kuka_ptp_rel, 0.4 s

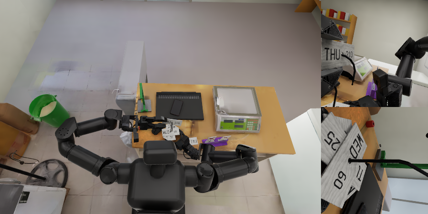R joints 109 -108 -52 -133 -45 -19 -30, 341 -64 18, 67 67 -31, 70 -71 0, 90. L joints 65 114 55 -129 0 -25 8, 324 -33 242, 10 -99 -11, -22 9 -97, 55. Camera -115 -23 1255, 48 2 -88, 4 -100 0

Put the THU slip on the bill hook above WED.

R: GRIP(69.0)
L: PTP_REL {A1 -0.20, A2 2.95, A3 -5.06, A4 3.82, A5 29.16, A6 -4.06, A7 -10.51}
L: GRIP(44.4)
